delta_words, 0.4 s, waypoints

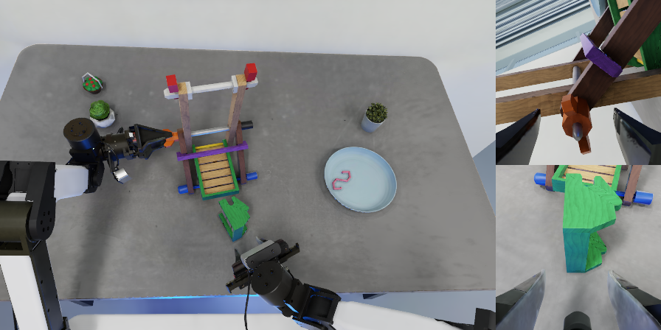R 60 766 211, -39 59 71, 88 -1 48, 50. L -137 707 451, 97 0 25, -9 94 34, 61. Camera 842, 7 88 48, 100 -8 0

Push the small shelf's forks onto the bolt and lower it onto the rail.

R left 2 up 5 away 1 tipaway 1 tipleft 1 close 1 L right 0 tipaway 0 open 1
